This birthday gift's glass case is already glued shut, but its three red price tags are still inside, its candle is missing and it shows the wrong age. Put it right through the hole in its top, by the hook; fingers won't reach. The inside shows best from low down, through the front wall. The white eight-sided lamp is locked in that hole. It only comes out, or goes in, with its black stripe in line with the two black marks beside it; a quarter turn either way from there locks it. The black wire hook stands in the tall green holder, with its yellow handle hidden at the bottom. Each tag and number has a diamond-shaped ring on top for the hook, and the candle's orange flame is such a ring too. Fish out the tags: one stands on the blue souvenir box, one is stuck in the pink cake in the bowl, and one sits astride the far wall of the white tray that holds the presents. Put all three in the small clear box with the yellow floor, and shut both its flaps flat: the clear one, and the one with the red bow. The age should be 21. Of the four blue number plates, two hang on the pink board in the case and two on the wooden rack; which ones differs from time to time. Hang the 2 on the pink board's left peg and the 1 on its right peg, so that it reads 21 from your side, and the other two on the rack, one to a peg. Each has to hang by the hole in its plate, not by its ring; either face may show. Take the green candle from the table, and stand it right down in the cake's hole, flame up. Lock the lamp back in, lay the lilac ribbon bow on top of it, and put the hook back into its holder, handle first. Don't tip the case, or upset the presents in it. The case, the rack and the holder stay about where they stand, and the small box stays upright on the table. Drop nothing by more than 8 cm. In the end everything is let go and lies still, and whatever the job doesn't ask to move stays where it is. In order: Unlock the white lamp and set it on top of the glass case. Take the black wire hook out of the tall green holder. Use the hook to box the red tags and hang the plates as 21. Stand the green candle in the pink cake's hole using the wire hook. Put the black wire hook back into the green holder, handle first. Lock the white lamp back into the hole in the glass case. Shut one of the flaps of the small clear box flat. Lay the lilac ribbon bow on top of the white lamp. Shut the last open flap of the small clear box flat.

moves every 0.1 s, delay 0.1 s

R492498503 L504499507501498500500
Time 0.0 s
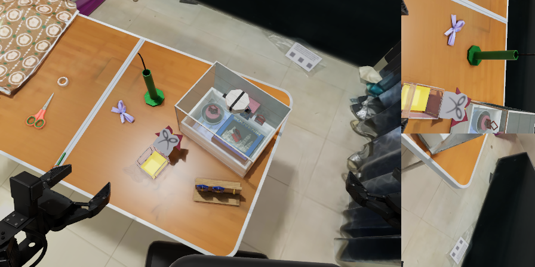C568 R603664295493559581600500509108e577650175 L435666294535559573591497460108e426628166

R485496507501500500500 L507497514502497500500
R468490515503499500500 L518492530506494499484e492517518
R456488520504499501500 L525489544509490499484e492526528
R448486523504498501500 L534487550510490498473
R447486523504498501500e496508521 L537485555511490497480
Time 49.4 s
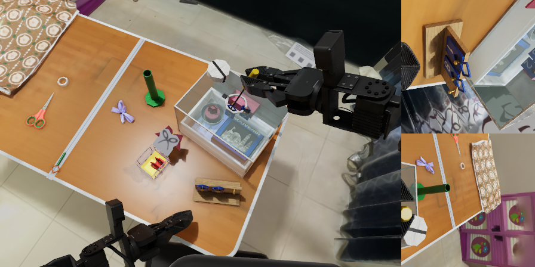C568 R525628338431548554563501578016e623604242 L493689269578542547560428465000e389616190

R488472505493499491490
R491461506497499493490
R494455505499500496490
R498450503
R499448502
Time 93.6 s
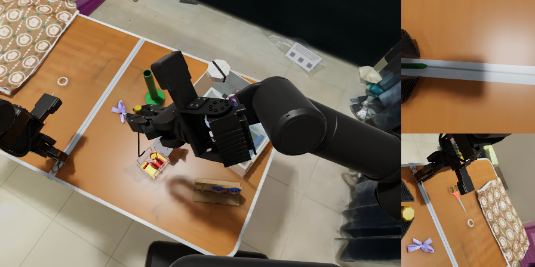C568 R465630316428557539561527575016e587609271 L389706314500600500593500464025e382591256

R512442500505499496490 L499504499500500500476
R514441500506499495490 L499503499500500500476
R524448503505500495490 L500502497500500500484
R533454505505500495490 L499500497500500500495
R544466509505501496490 L499492498500501500495
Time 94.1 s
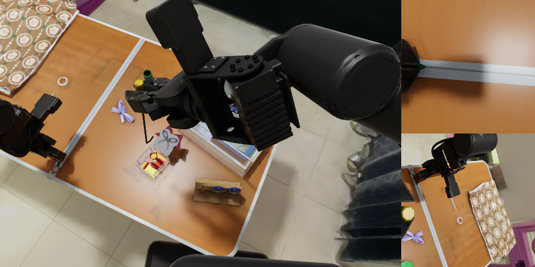C568 R473604314431560540561518578016e590592275 L389706314500600500594500465006e382591255

R549475511504501498490 L499486498500501500495
R553484511503501498490 L500472502
R554486511503501498490 L501462502
R555486511503501499490 L501468505
R555486512503501499490e524499480 L501477505
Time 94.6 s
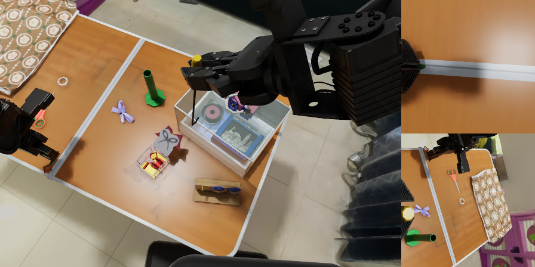C568 R498594319434561543561510579016e605585267 L388695312500600499593500464006e380589252

R554488511502502498490e521499481 L500488502
R552489511502502499490 L500495503
R540491509
R528493506501501500490
R513497502e508492491
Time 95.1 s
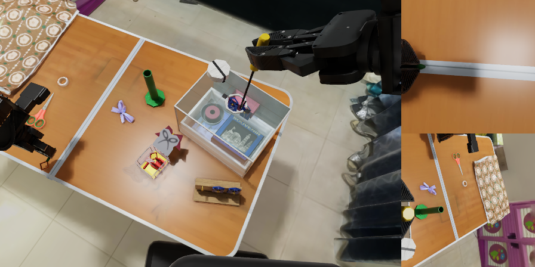C568 R522589324436561547562506578016e614584259 L388691313500600500593500464006e379588251

R505498502e507492493
hold
hold
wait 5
L505492501504506500494
L510483502509512500494
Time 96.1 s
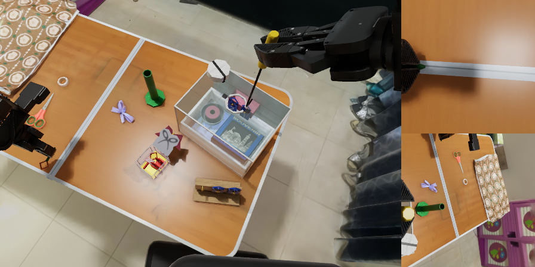C568 R524589325436561547562505578016e617583257 L388690313500600501593501462006e379588249

L517474504514518499495
Re505490493 L521468505517523499495
Re507488491 L523466505519524499495
L524466504519524499495
L524469502517524500495
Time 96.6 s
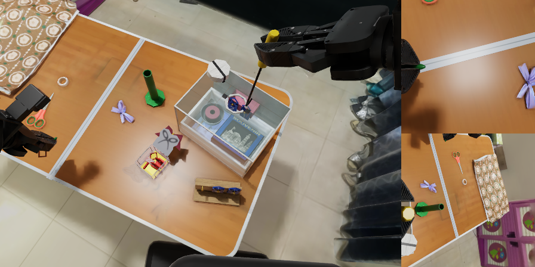C568 R525588325436561547562506578016e618580255 L396675317505595529573517434006e375587228

L524471501517524501495
L526473500517523502495
Re504492494 L527475500517522503495
Re504490493 L531478501518523505495
L532481500518522506495
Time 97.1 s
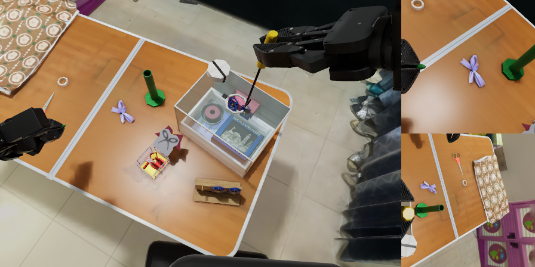C568 R524588325436561547562506578016e619579254 L410659321519581555537546420006e376584207

L535485500517521507495
L536486501517520508495
L540488501518520509495
L541490501518519510495
Re502493496 L544492500518519511495
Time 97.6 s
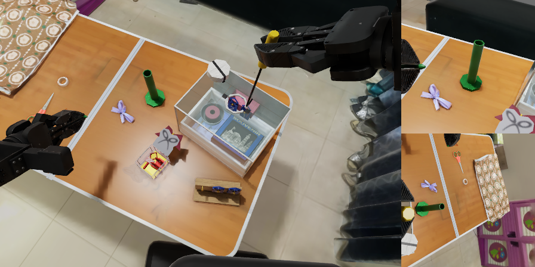C568 R524589325436561547562505578016e620577253 L428648324530562572497576435006e377582203

Re503492495 L545492501518519511495
L546493500518519511495
L546493501518519511495
L545494501518519511495
L545493501519518511495
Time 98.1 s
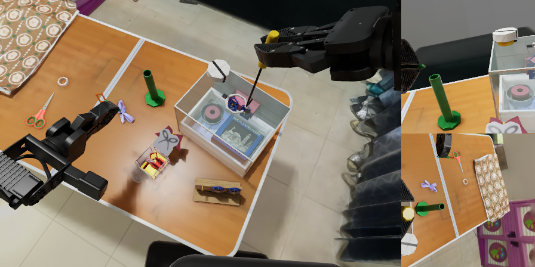C568 R524589325436561547562505578016e620576251 L450642327544543579460588475006e375583212

L544496501519517512495
L545498500519516513495
L545501500520513514495
Re502495497 L546503500521512515495
Re502494496 L548508497521510515495
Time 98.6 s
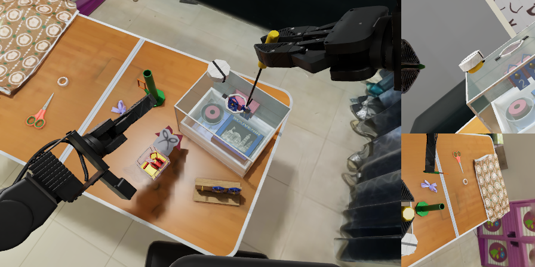C568 R524589325436561547562506578016e620575251 L474637329558525578436574523006e375589232

L547510498521508515495
L548514495521506516495
L547515497523504516494
L549517495523504515495
L547517496523503516494
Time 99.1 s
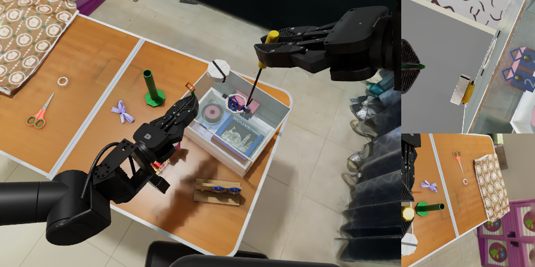C568 R524589325436561547562505578016e621574250 L498640329560509579423534555006e386601259

L545516502519503514494
L543512509516502511495
L535508517510501507495
L529506522504501503495
R495502506501500499490 L520503523
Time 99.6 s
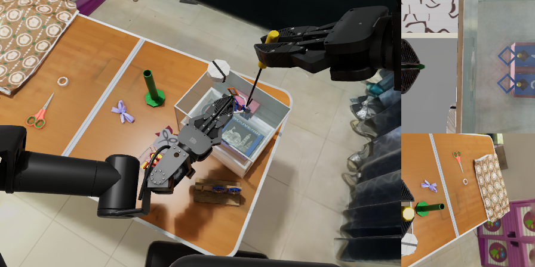C568 R524589325436561547562505578016e620574251 L519645333562500578422502562006e403610276

R490504512 L516502520
R485506515501499499490 L509502511e511498509
R485506518502500498490 L503500503e505497505
R485507516 L501502500
R487507515501500499490 L500503500
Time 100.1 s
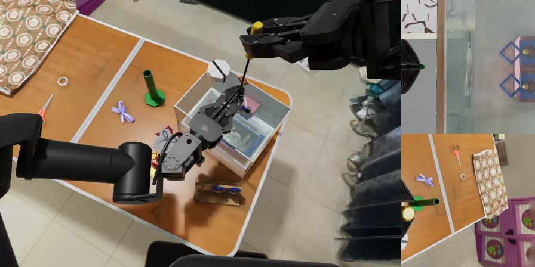C568 R519590331438561549562501578016e616574256 L524645340562499578422500562006e409611281

R493504509 L500503500
R497503502 L500503500
L500503500
L500503500
hold
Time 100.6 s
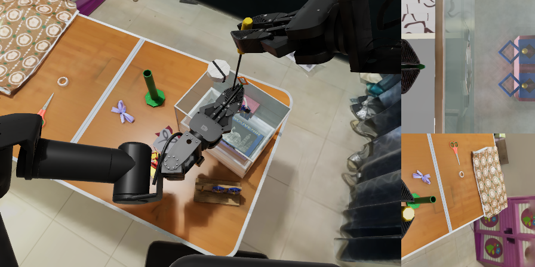C568 R516591334438561550562500578016e614575259 L524646340562499578422500562006e409611281

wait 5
R503499501
R507498503
R509498506
R509498508
R508497508
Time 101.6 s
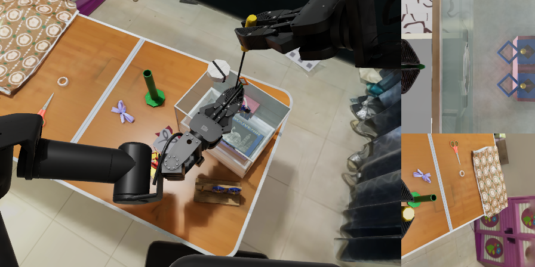C568 R518591336438561549562500578016e614575258 L524646340562499578422500562006e409611281

R507496508
R504493505
R501489502
R500492501
R500496500
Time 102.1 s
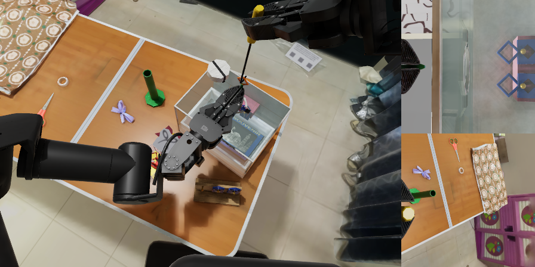C568 R521589339438561549562500578016e613574259 L524646340562499578422500562006e409611281

hold
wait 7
L500500500500500500523
L500500500500500500523
L500500500500500500518
L500500500500500500507
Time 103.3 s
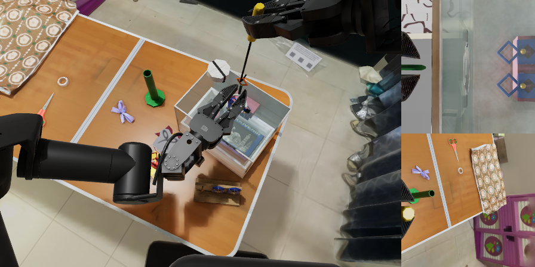C568 R521589339438561549562500578016e613573259 L524646340562499578422500562023e409611281

hold
hold
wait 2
L495500494
L490499487
L477500480499501501500
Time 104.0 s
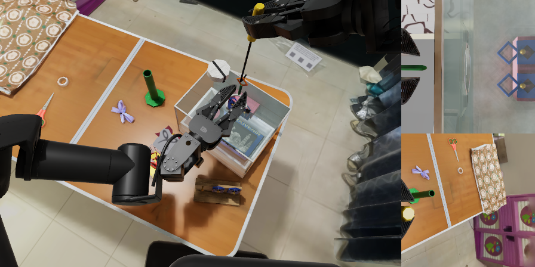C568 R521589339438561549562500578016e613573259 L523646338562499578422500562027e407610279

L469501475
R500502500499498500490 L461503485496503503500
R500504500499497500490e501497498 L458504494493505505500
R500510501500494500490e503501497 L453500503495504506500
R501516501500491499490 L455499503495505506500
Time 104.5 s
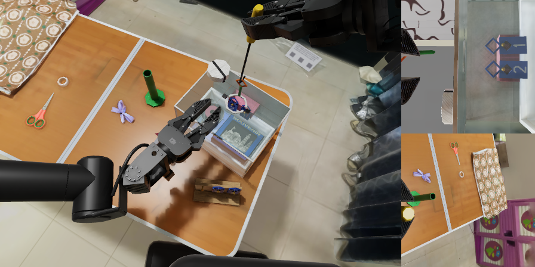C568 R520589339436561546559500581016e614573258 L506648330567509573426501568027e392603267

R500526500499489500490 L465499504496503505500
R499532500499488500490 L475498504498502503500
R500539499498489499490 L489497501
R500541499499489500490 L495498502
R501543498499490500490
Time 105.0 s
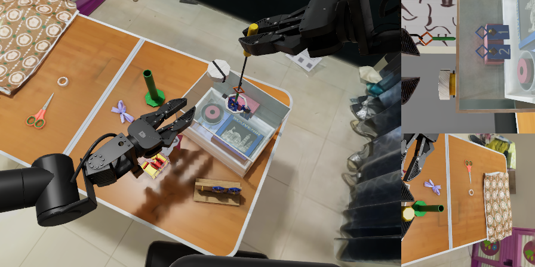C568 R520602339428561533541499591016e616579257 L493649330571517569430500572027e382596255

R502546497498492500490
R500542498498493500490e500525500
R500541500498493501490e498525501
R499531502498494505490
R503528503498496506490
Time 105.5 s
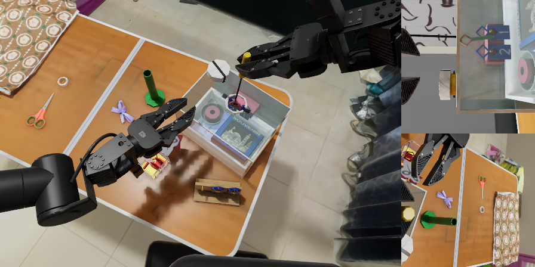C568 R520620339423560521526500597016e617590255 L493649330571517569430500572027e382596255

R511520503500499510490
R517516501501500514490
R524515498502501517490
R525515496503501519490
R525518493505501518490
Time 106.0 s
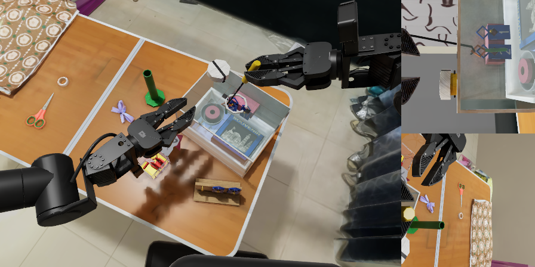C568 R527626339410539520522501598016e621600247 L493648330571517569430500572027e382595255

R523521491506501517490
R520524490507501517490e496536480
R517526491508501517490e489540485
R512527491508500516490
R510528492509499515490
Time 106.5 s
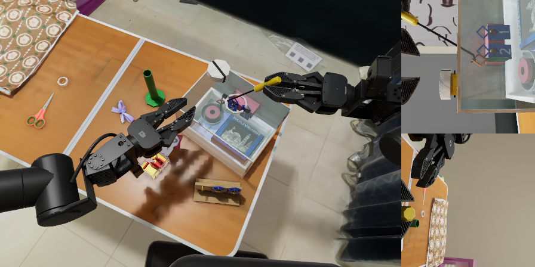C568 R537633335403505522522492597016e620616238 L493648330571517569430500572027e382595255

R506525495508499512490
R503523497507500510490
R502514499505500507490
R501511500502501504490
R501504501
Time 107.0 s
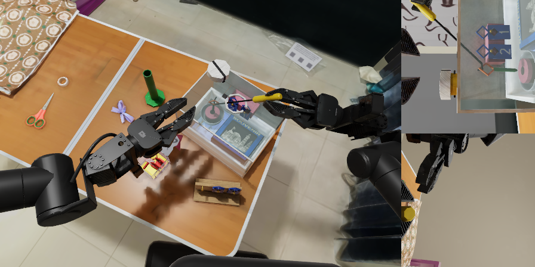C568 R539642333403485519522483596016e609630240 L493648330571517569430500572027e382595255

R500503501
hold
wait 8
R499500500
R498500500500499498490
R496500501498500496490
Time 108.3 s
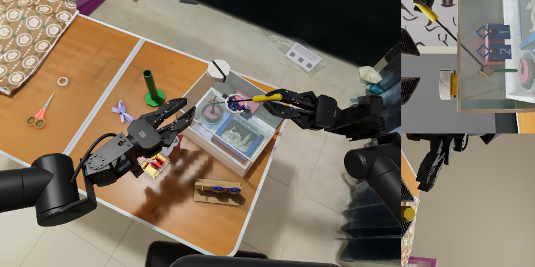C568 R539643333403484520523483596016e609631240 L493648330571517569430500572027e382595255

R494499502497501495490
R492498502497501494490
R490498503495501494490
R489498504495501493490
R488500504496500492490
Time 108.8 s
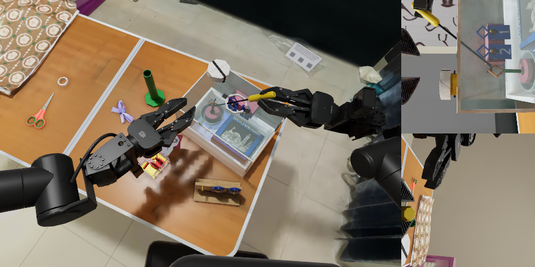C568 R535644335403495523524488596016e613627239 L493648330571517569430500572027e382595255

R489500504496500492490
R489500504496500493490
R492500503498500495490
R494500502499500496490
R497502503494500499490
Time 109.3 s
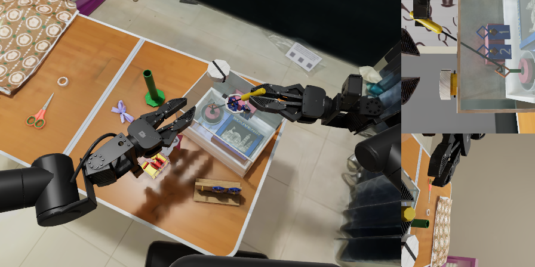C568 R530645337403507524523492597016e616622240 L493648330571517569430500572027e382595255

R499500505490499502490
R501500507487499503490
R502499509486500503490
R501498506493500502490
R500498502e498503500
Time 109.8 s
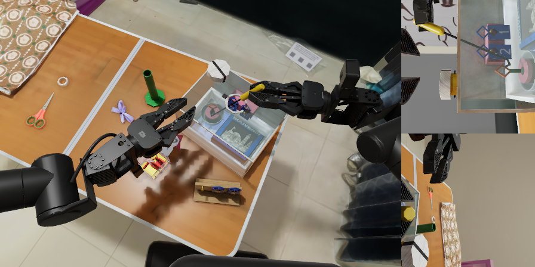C568 R530646339403509522523512597016e615620242 L493648330571517569430500572027e382595255

hold
hold
hold
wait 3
R500493500496503497490
R501486501493506494490
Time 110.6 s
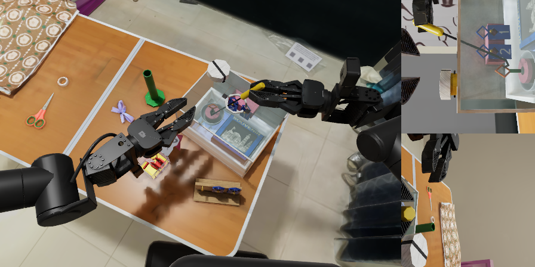C568 R530646340403510523524514596016e616620243 L493648330571517569430500572027e382595255

R503475504491506491490
R502472507489505489490
R497468507493504485490
R492468507497503483490
R485470503500501482490
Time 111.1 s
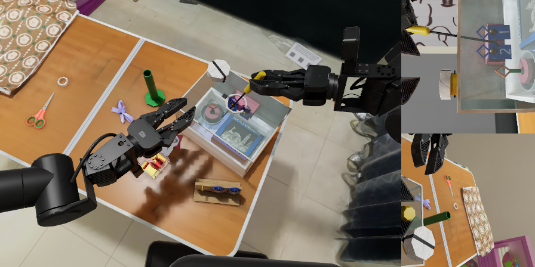C568 R530637342411535529538524589016e621607244 L493648330571517569430500572027e382595255

R481475500502501482490
R477478495504501482490e491483520
R477481492506502482490
R483474492506503488490
R492470494505504493490
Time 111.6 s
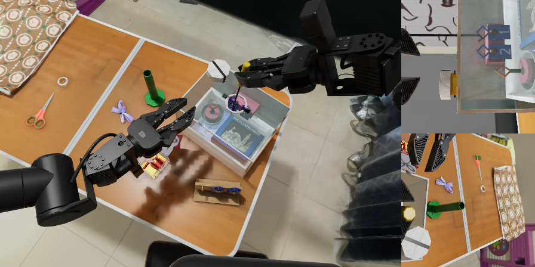C568 R521628340428560535547506588016e617597254 L493648330571517569430500572027e382595255

R499459500503505497490
R498449502501506500490
R493457512496505505490 L503491499500499499500
R486472516492503510490e480495521 L506482498501497499500
R482488518488502512490e478502520 L508477498502497498507
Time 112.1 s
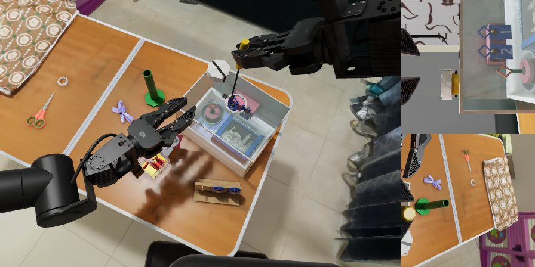C568 R518610341431561539554508583016e612590260 L493647330569517570429500570027e382595254

R479494519487501514490 L509477497502498498507
R483499515489501511490 L505486498501499499506
R488500511492501508490 L503494499
R494500506496501504490
R499500503
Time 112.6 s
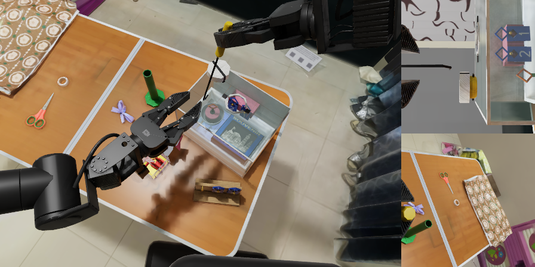C568 R509607347421554529552533579016e604591267 L496640329568514572427500568034e382594255

hold
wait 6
L504501505
L509501510
L514500517500500500489
L518500521500501500490
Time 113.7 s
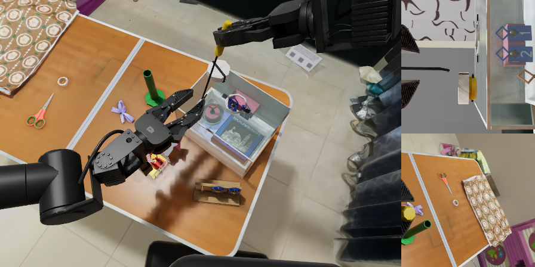C568 R509607347421554529552534578016e603591268 L499640332568514572427501568033e384595258

L516499518501501500488
L512499514501500500493
L506500508501500500476
L502499503501500500478
L500500501500500500487
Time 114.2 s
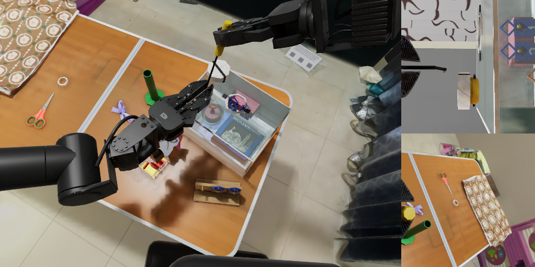C568 R509607347421554529552534578016e603591268 L504640339568514572428500569009e389596266

hold
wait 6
R500500500500500500534
R500500500500500500534
R500500500500500500528
R500500500500500500511
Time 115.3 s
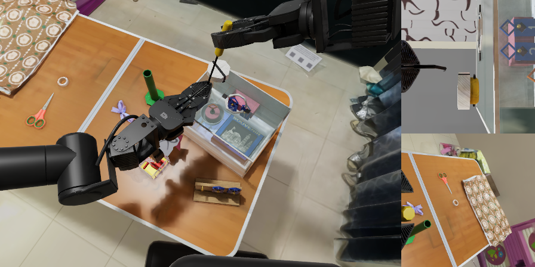C568 R509607347421554529552534578041e603591268 L505640339568514572428500569004e389596266

hold
hold
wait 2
R509496497
R517491494
R528491494502499500509 L495498502495498494497
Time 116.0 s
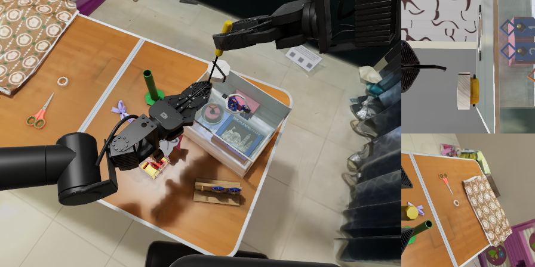C568 R511607347421554529552534578048e605591267 L505640339568514572428500569004e389596266

R532494495503497500509 L491495504489496488497
R526513503506495499514 L486494507484493482497
R516529509509493498510 L485491507481493478497
R509543508508491498513 L484491505480493478497
R508543508507492498509 L483490506481492478497
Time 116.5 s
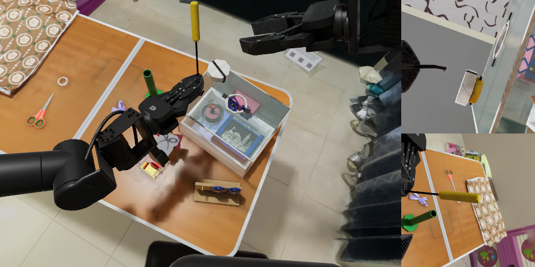C568 R523611349418550528544524586063e612593261 L498637343565512575427539557004e387597263

R508543509507492498513 L485489506481493477497
R509542510507492499510 L485490506481493477497
R509543510507492499513 L485489506481493477497
R509543511507492499510 L485489506481493477497
R504542510506493499512e486525504 L485488508482493477497
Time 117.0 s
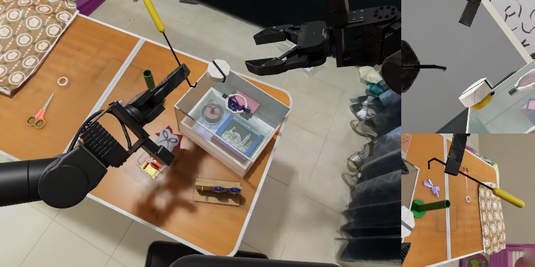C568 R527630355415548523530508595081e611601259 L490632347559513579449582525004e383596258

R500542510505495499508e483526506 L486488508482493477497
R489536508503496501506 L485488509483493477497
R485533507501498500500 L486488509483493476497
R483527504 L486489510483492476497
R484522503 L486488510484492476497
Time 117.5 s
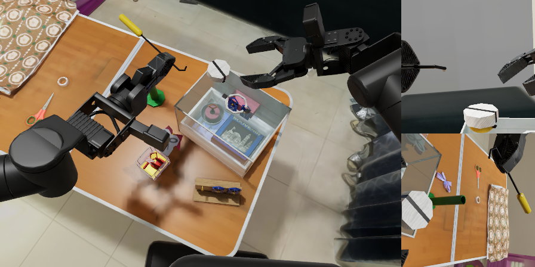C568 R524647359414547520523500597091e604611262 L481628352554515583490599488004e381593253

R491512501 L486489511485493476497
R496505499 L484490514485492476497
L483491515485491476497
L484490515485492476497
L483491515485492475497
